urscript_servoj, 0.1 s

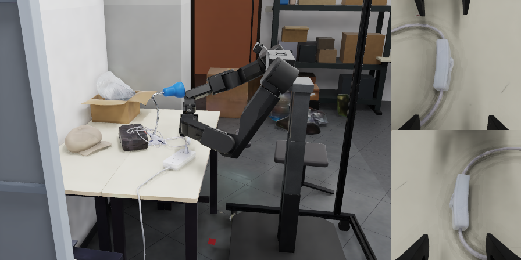R joints -55 37 70 -57 -9 70 -22, 448 -180 56, -12 77 -63, 99 15 0, 43. L joints 32 -9 -36 74 35 -53 -58, 425 -56 74, 5 -70 -71, -100 -8 1, 49. Camera 137 1838 802, 13 -93 -34, -99 -14 0
servoj([-0.9519, 0.6425, 1.2251, -0.9931, -0.1590, 1.2287, -0.3764]) # right
rq_move(145) # right
servoj([0.5647, -0.1515, -0.6348, 1.2966, 0.6079, -0.9227, -1.0039]) # left
rq_move(130) # left

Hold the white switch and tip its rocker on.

servoj([-0.9600, 0.6516, 1.2453, -0.9980, -0.1706, 1.2205, -0.3692]) # right
rq_move(142) # right
servoj([0.6000, -0.1594, -0.6432, 1.2436, 0.5993, -0.9706, -0.9668]) # left
rq_move(128) # left
